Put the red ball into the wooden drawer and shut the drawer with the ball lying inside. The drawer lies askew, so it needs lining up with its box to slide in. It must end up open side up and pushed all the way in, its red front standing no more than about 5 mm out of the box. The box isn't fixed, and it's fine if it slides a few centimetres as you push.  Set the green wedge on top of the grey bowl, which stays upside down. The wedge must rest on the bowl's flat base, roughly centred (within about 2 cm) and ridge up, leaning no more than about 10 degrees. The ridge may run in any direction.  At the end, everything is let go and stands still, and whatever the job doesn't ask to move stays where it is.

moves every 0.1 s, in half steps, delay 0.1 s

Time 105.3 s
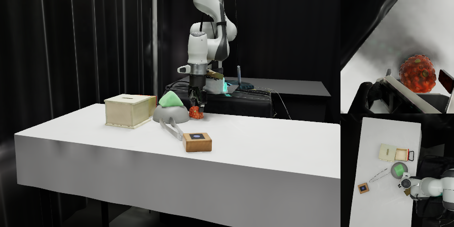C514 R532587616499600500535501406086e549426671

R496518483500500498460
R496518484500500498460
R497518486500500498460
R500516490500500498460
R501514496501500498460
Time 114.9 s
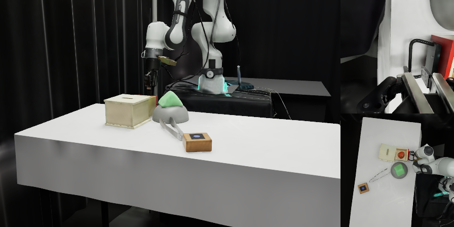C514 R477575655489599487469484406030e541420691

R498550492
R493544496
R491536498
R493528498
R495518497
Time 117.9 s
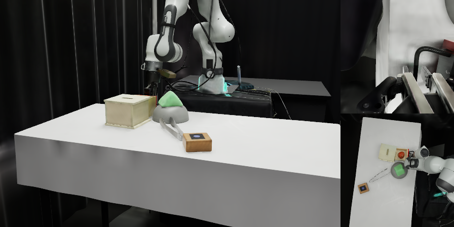C514 R476589653489599489469486406030e529429676

R504498501
R505500503
R505500503
R505500503
hold
hold
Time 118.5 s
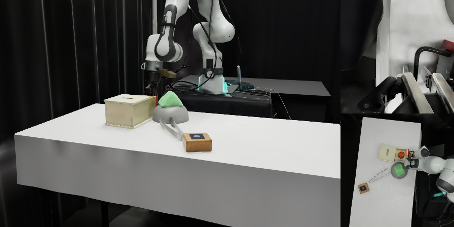C514 R477589653489599489469486406030e529429676

hold
hold
R500502498500500500469
R500502498500500500469
R500502498500500500471
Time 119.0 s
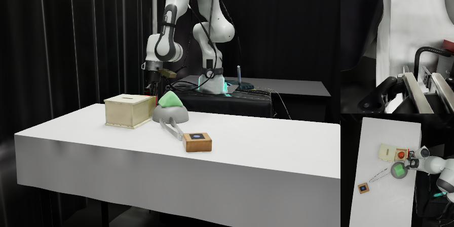C514 R477589653489599489469486406021e529429677

R500502498500500500486
R500502500500500500491
R500502500500500500491
R500502500500500500491
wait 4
R501494498
R503488497
R503480495
R505472495
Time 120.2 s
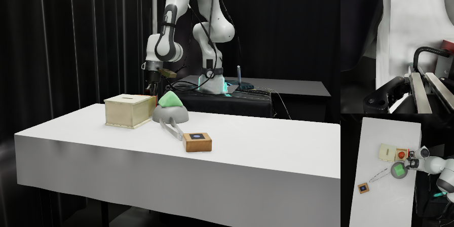C514 R477589653489599489469486406009e530429677

R505472488500504498491
R506472482498508499491
R507476478498514500491
R509480477498516500491
R506484476498516500491
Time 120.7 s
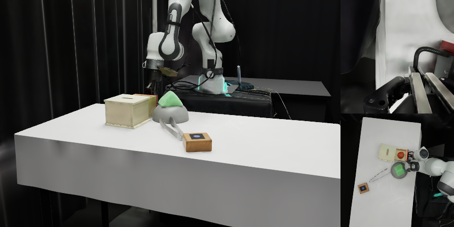C514 R478587651489599489466486407008e533427676

R504486476498514500491
R496486476500510502491
R490486478500508502491
R486488479
R485490479
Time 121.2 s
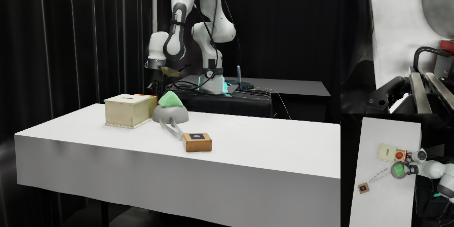C514 R480586646488599490461486409008e535427675

R482490478
R480492476
R477492475
R478492479
R479494482
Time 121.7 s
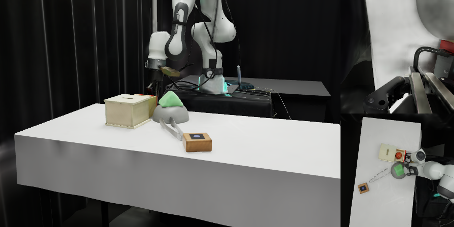C514 R480586644488599490460486409008e536427674

R480494486
R481496488
R481496488
R481496488
R483496490
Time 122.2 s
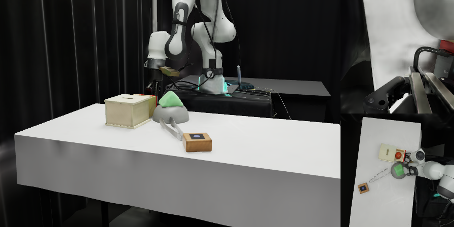C514 R479585643488599490460486410008e536427674

R488498493
R493502498
R496504501
R497504503
R497504503
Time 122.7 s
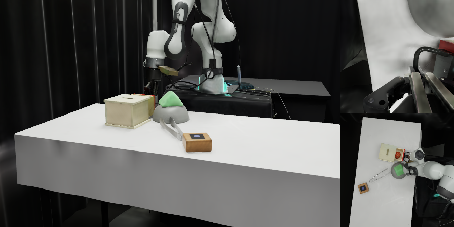C514 R478585642488599489459485410008e537427674

R499504502
R499502502
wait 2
R494500491498500500491
R489500482495500503491
R485500471493500504491
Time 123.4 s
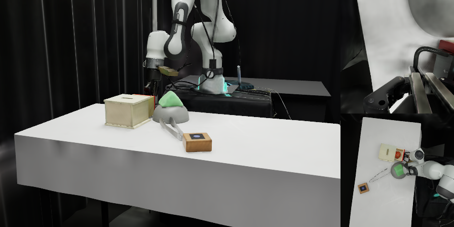C514 R477585642488599490459486410008e536428673

R481498466491500504491
R480498462491498504491
R478498460491498504491
R477498456489498505491
R476500454489498507491
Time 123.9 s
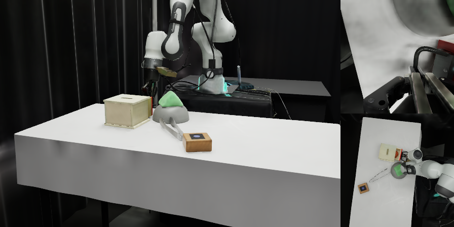C514 R475585635486598486459481411008e534429672

R476500454487498507491
R476500454489498507491
R476500454491498504514
R478500454491498504509
R480500453493498504509
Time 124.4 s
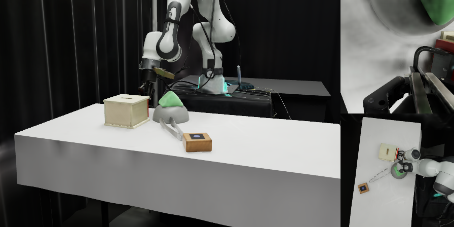C514 R470585627483597480459475412013e531431671

R482502453495496503500
R485506454494496501500
R487508454
R490508453
R494508452496496501500
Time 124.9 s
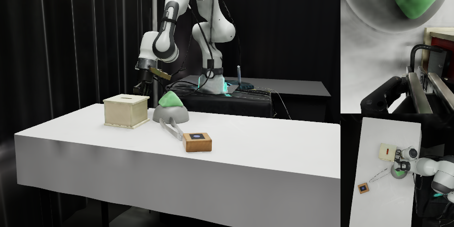C514 R465584620481595476460471413017e529433669

R499508463
R502508475
R506508484
R509508487
R510506489500498498508
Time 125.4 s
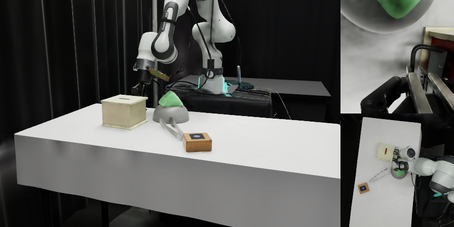C514 R463584616480595475461469413017e528435667

R510506489500498498508
R514486497500498498508
R517466504
R519442518
R524420529
